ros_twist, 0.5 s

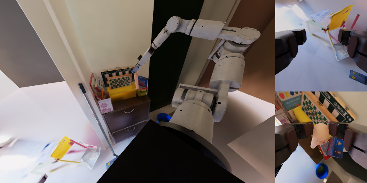R 559 -585 394, 68 3 -74, 31 -92 24, 33. L 667 429 -233, 74 0 -67, 2 -100 2, 102. Base. Head -50 36. Camera 33 -46 670, 54 -61 -58, -75 -66 -1

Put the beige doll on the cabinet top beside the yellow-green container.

right_twist: {linear: {x: -0.047, y: 0.039, z: -0.094}, angular: {x: 0.05, y: -0.10, z: 0.50}}
right_gripper: {position: 0.033}
left_twist: {linear: {x: 0.000, y: 0.000, z: 0.000}, angular: {x: 0.00, y: 0.00, z: 0.00}}
left_gripper: {position: 0.102}
cmd_vel: {linear: {x: 0.000, y: 0.000}, angular: {z: -0.004}}
head: {pan: 0.00, tilt: 0.00}
